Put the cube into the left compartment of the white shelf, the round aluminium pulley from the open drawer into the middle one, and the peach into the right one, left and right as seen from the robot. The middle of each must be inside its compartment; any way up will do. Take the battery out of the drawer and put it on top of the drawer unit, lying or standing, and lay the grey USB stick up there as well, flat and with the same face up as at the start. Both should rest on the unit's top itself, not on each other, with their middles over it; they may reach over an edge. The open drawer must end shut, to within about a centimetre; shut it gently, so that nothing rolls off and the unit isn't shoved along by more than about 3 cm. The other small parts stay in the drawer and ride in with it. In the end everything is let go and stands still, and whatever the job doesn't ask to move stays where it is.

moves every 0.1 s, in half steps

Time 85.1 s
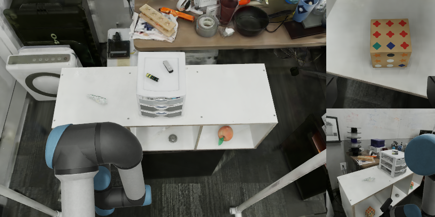C563 R428817356480574564596500529085

done
